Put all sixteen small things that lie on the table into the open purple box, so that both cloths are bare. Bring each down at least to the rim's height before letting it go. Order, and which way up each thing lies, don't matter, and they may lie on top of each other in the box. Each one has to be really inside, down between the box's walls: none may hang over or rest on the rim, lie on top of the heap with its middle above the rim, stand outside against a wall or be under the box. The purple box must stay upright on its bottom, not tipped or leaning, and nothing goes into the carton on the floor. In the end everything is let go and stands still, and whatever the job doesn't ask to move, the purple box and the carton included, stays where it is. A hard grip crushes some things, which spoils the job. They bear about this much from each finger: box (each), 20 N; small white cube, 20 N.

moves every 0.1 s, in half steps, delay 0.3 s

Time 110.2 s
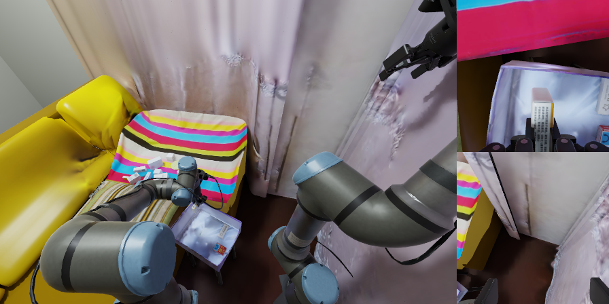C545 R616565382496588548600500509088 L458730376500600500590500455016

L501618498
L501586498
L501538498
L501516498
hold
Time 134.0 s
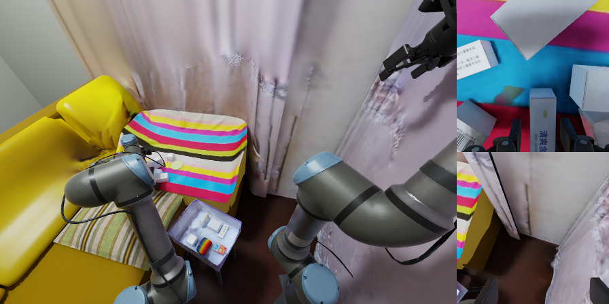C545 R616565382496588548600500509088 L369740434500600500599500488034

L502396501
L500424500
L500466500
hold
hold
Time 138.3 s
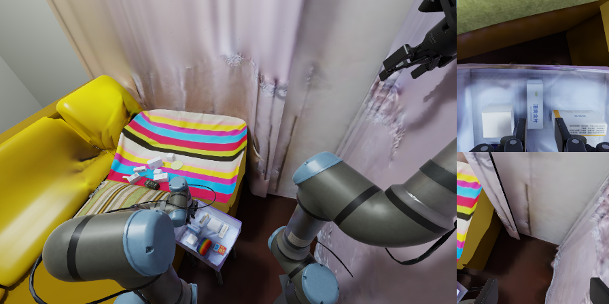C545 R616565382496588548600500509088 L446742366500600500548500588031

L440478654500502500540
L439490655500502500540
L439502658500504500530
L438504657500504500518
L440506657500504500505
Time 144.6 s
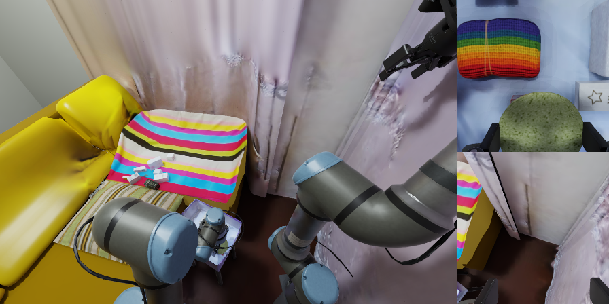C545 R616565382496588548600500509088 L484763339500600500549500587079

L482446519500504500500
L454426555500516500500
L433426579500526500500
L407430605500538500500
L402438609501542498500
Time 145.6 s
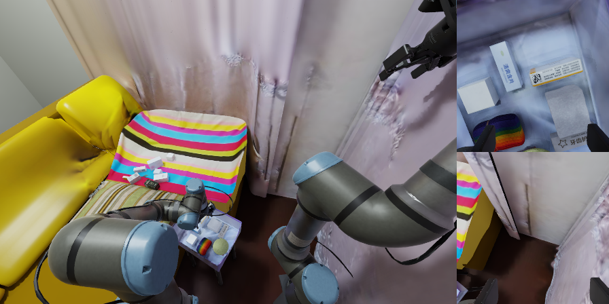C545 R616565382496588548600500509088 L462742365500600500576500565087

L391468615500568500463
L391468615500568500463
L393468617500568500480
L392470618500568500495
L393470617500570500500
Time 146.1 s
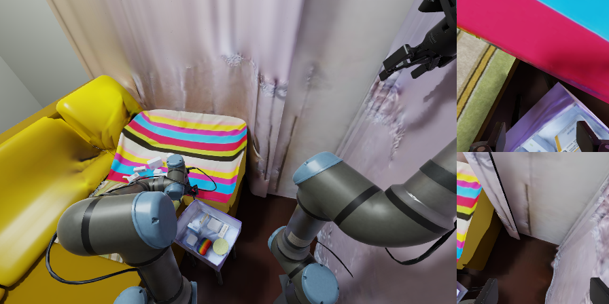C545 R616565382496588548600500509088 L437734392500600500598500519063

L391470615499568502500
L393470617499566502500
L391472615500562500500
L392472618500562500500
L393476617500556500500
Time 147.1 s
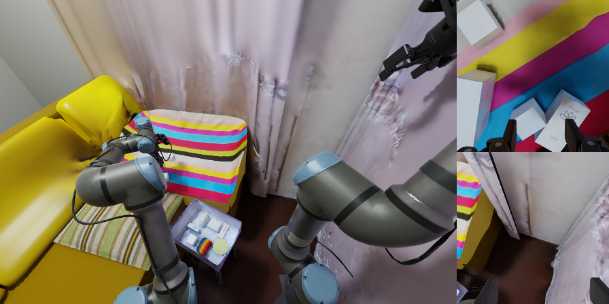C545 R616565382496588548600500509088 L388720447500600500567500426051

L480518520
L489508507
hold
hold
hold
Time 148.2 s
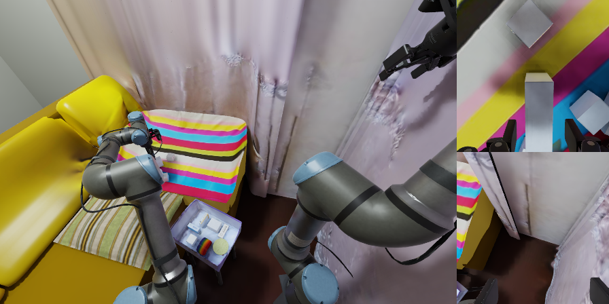C545 R616565382496588548600500509088 L375723461500600500554500416051

L500530500
L501516498500500500477
L501510498500500500477
L504482495500502500478
L505454494500502500493
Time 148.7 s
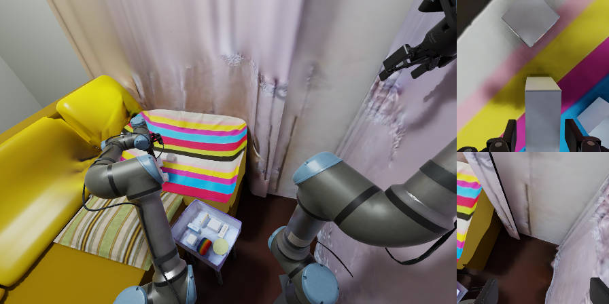C545 R616565382496588548600500509088 L375731461500600500554500416050

L521428476500504500500
L535418462500508500500
L530444468500506500500
L513476487
hold
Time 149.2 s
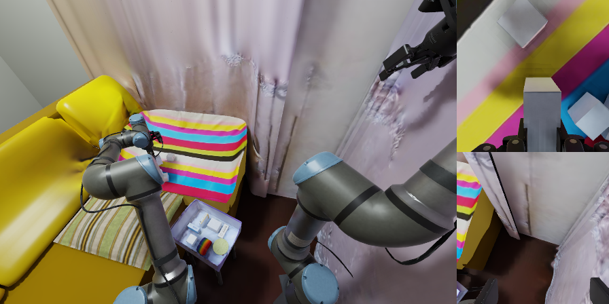C545 R616565382496588548600500509088 L377724458500600500553500415028

hold
L529482469500508500500
L555464439500514500500
L588456404502526501500
L598464391502530501500
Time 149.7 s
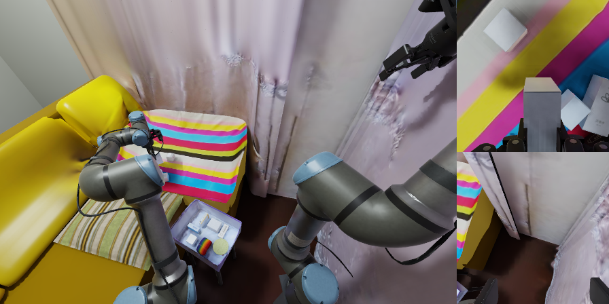C545 R616565382496588548600500509088 L380719455500600500551500414028

L610480380500536500500
L607486380500538500500
L608498382500542500500
L607500380502542501500
L608504379502544501500
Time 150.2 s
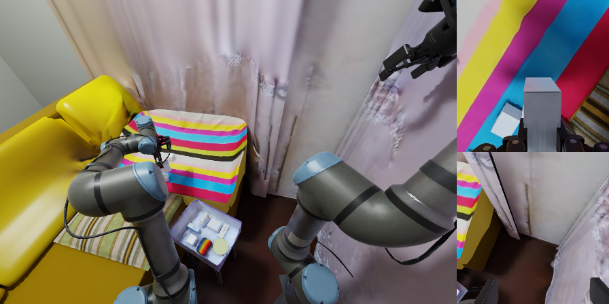C545 R616565382496588548600500509088 L404712429500600499528499404028

L608504379502544501500
L607508380500544500500
L607510380500542500500
L607516380500542500500
L608520382500540500500
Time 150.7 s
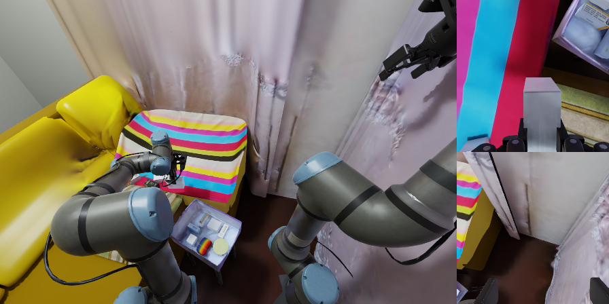C545 R616565382496588548600500509088 L426713404500600500496500400028

L603534385500536500500
L601544388501532498500
L588562401501526498500
L579572412500522500500
L560590433502516501500
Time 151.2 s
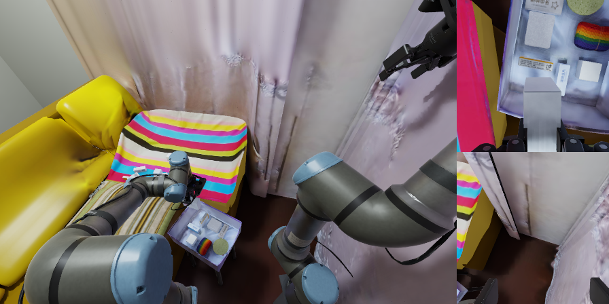C545 R616565382496588548600500509088 L451719376500600499465499406028

L549600444502512501500
L529612467
L519618479
L506598492
L502574494
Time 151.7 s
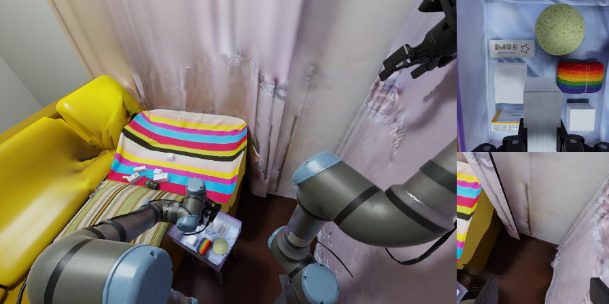C545 R616565382496588548600500509088 L467740358500600501452501413028

L498536499
L498516499
hold
hold
L500498500500500500512
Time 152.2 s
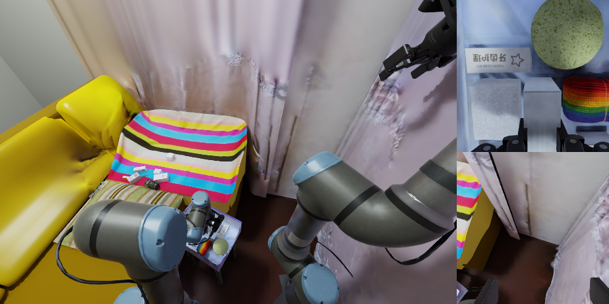C545 R616565382496588548600500509088 L468755357500600500452500413028

L500496500500500500512
L495466509500500500512
L489438517
L470416551
L455416577500496500500
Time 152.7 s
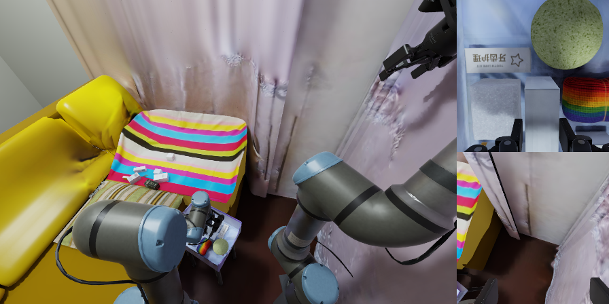C545 R616565382496588548600500509088 L468755357500600500452500413039

L435426612500494500500
L425436627500492500500
L417454641500492500518
L416464642500490500518
L416476642498488499518
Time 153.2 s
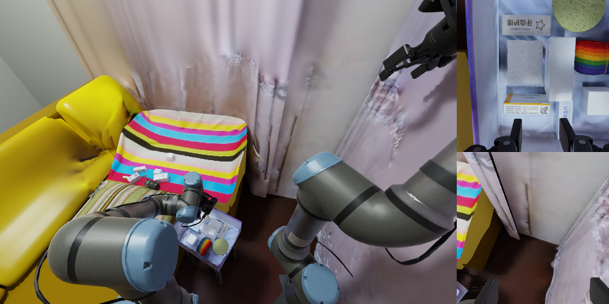C545 R616565382496588548600500509088 L458737373500600500454500411040

L415480644498488499505
L415484644500488500500
L413486646500488500500
L412488644500488500500
L412488644498488499500
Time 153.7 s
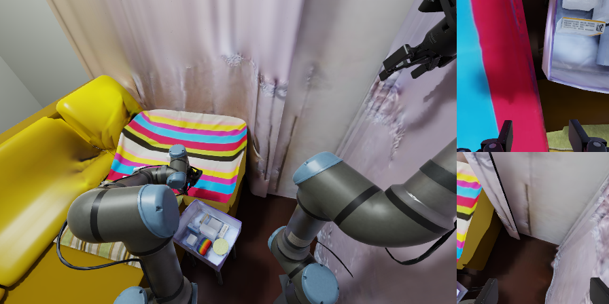C545 R616565382496588548600500509088 L439730406500600500461500408058

L415488644500488500500
L415488644500488500500
L413492646500490500500
L412496644498490499500
L417504638500492500500
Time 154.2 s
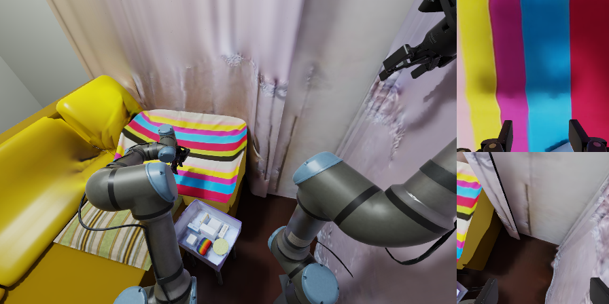C545 R616565382496588548600500509088 L419726440500600500470500404058

L421510629500492500500
L444520594
L461528563
L485524526
L491512511
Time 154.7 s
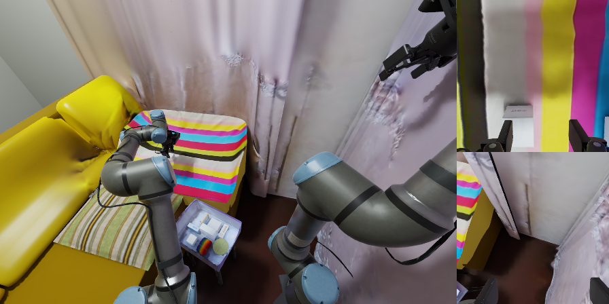C545 R616565382496588548600500509088 L400725472500600501477501403058

hold
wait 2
L500520500
L501538498
L503552500
L501552498
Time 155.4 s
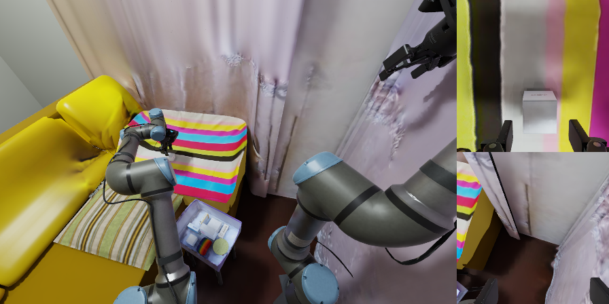C545 R616565382496588548600500509088 L397729477500600500478500403058

L502542501
L502530501
L502516501500500500482
L500510500500500500482
L507486491499500502482
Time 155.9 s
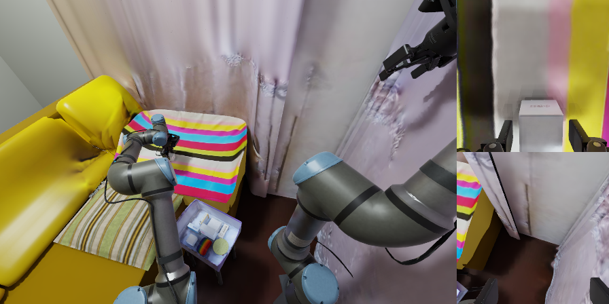C545 R616565382496588548600500509088 L397738477500600500478500403058

L512468481
L534456450500502500500
L550456427
L539470444
L516484480
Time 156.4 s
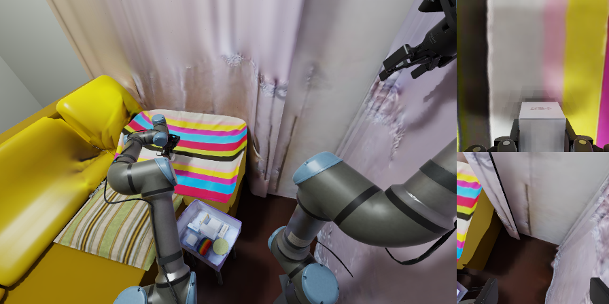C545 R616565382496588548600500509088 L398736475500600500478499403040

L500496503
hold
L526494464500502500500
L549488424500504500500
L576486384500506500500
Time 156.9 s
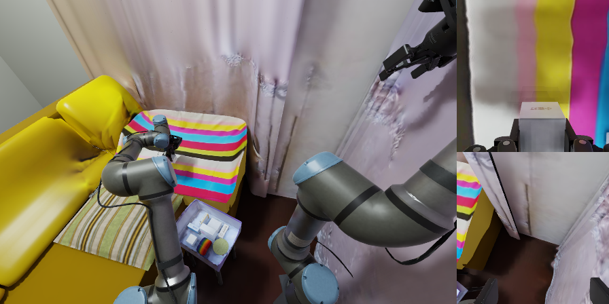C545 R616565382496588548600500509088 L403732467500600500477500403040

L582486373500508500500
L588494366500508500500
L588494366500510500500
L588500366502510501500
L588500363502510501500
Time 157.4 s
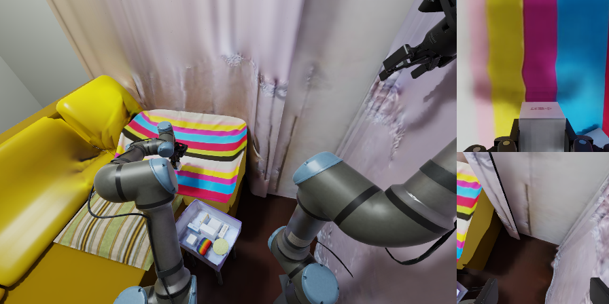C545 R616565382496588548600500509088 L419730442500600499472500404040

L586502364502510501500
L588502363500510500500
L586502364500510500500
L586502364500510500500
L586502364500510500500
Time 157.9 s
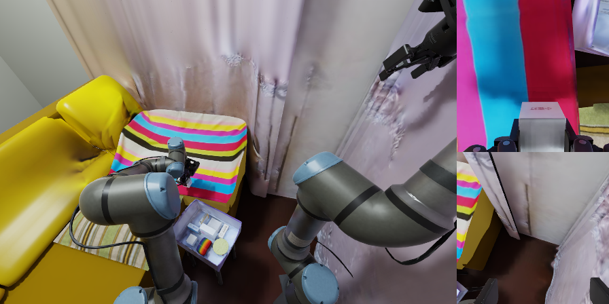C545 R616565382496588548600500509088 L439731411500600500464500407040

L586504364500508500500
L586508364501508498500
L586510364503508500500
L588518366500508500500
L586526364500508500500
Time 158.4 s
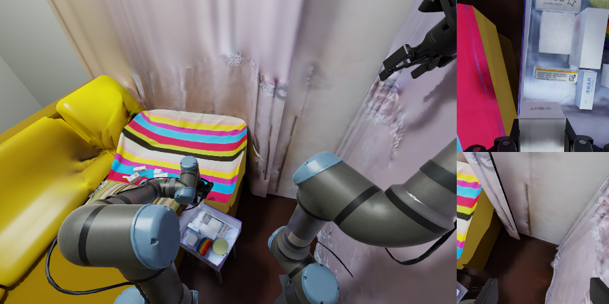C545 R616565382496588548600500509088 L459732379500600499458499409040

L579542374500508500500
L576550381502506501500
L561568406
L548580423500502500500
L525576456
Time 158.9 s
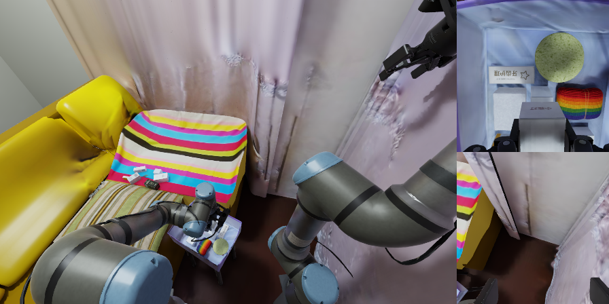C545 R616565382496588548600500509088 L477739352500600500453500412040

L514564476
L503536492
L501516496
hold
hold
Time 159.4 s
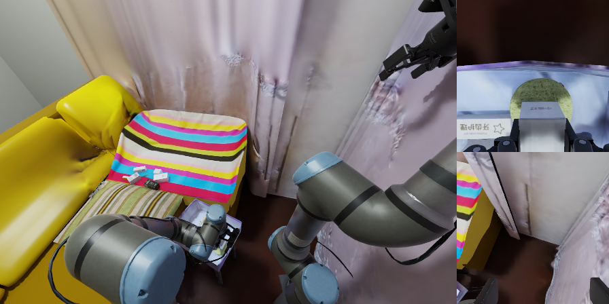C545 R616565382496588548600500509088 L485754339500600500452500412040

hold
L498498499500500500507
L498496499500500500507
L493468505500500500507
L487442510
L458420533500494500500
L434420548500488500500
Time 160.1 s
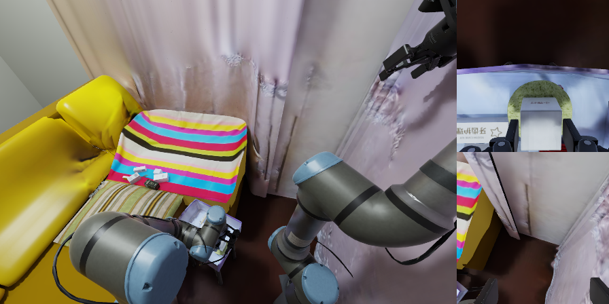C545 R616565382496588548600500509088 L485754339500600500452500413047

L400428572500478500500
L384438582500474500500
L369456593500468500510
L367464594501466498510
L365476594501462498510
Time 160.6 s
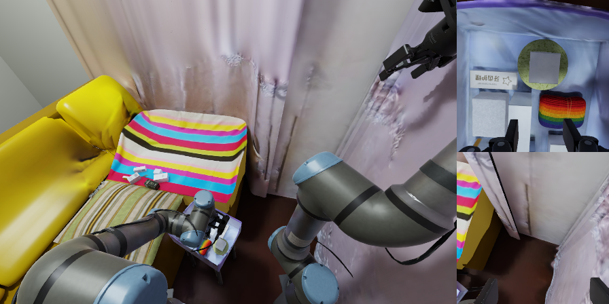C545 R616565382496588548600500509088 L471738349500600500460499408047

L365482594500460500500
L365488594499458502500
L365488594499458502500
L365490594500456500500
L363490593500456500500
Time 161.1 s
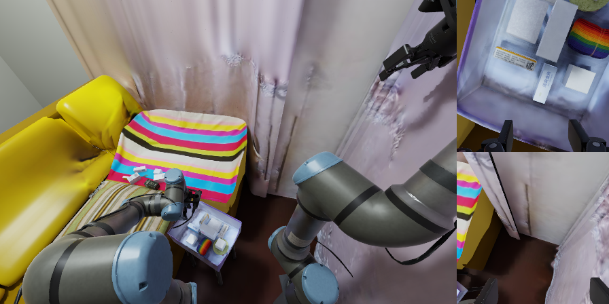C545 R616565382496588548600500509088 L440731370500600500488500401057

L363490593500454500500
L365490594500454500500
L365490594500456500500
L363492593500458500500
L363492593500460500500
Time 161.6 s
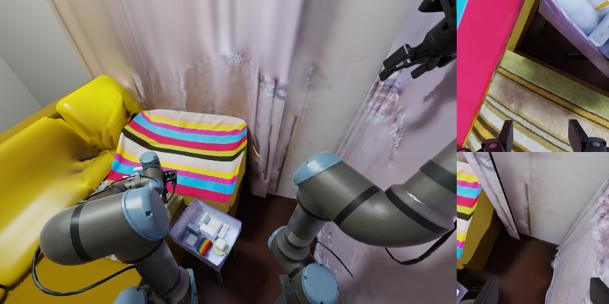C545 R616565382496588548600500509088 L409728392500600500523500403057

L363494593500460500500
L365496594500462500500
L363500593498464499500
L370506588498470499500
L379512583500474500500
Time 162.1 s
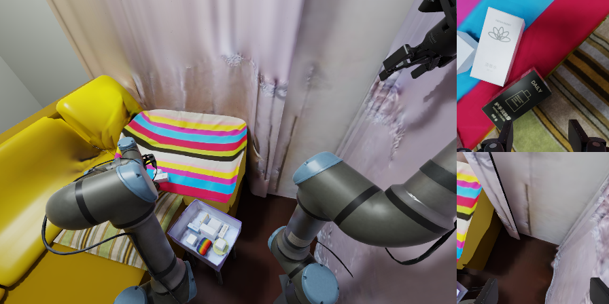C545 R616565382496588548600500509088 L377726414500600500554500416057

L413522559500484500500
L441530540500490500500
L475522516
L489510507
hold
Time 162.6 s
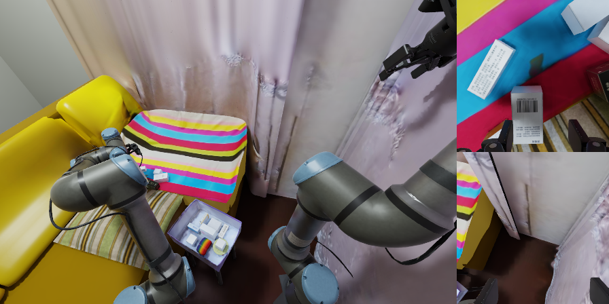C545 R616565382496588548600500509088 L351728432500600500570500428057

hold
L499518502
L499534502
L500548500
L500550500
L500540500
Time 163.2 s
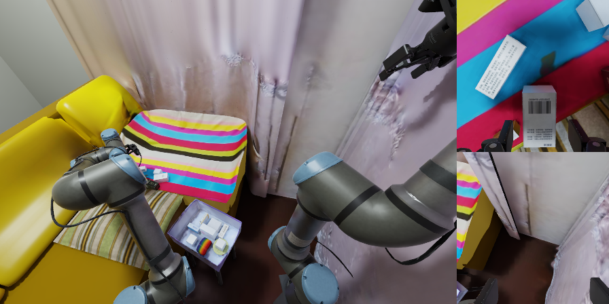C545 R616565382496588548600500509088 L349732434500600500571500429057

L500530500
L501516498500500500477
L500510500500500500477
L504482498498500499478
L508458496498500499493
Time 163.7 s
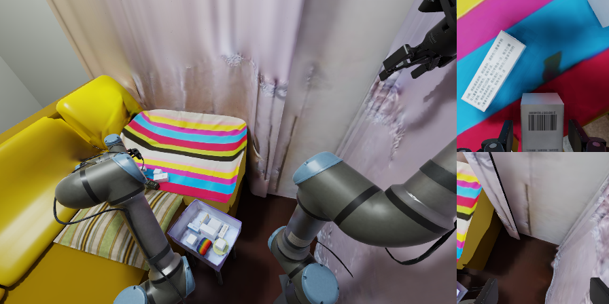C545 R616565382496588548600500509088 L349739434500600500571500429057

L534434483
L554424474502498501500
L545450479
L517478491
hold
